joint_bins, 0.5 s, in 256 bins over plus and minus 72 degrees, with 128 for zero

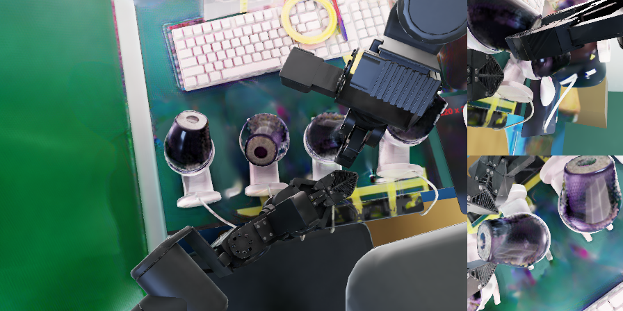R joints 81 -148 -64 -113 -143 57 -49, 276 -101 117, -9 -6 -99, 81 -59 -4, 60. L joints 14 40 -48 -123 4 12 -14, 212 -90 82, 32 -88 -35, -94 -34 -1, 0. Camera 153 116 832, 17 -3 -98, -16 -99 0

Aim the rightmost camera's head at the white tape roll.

129 133 134 115 98 76 104 115 128 128 128 128 128 128 128 0
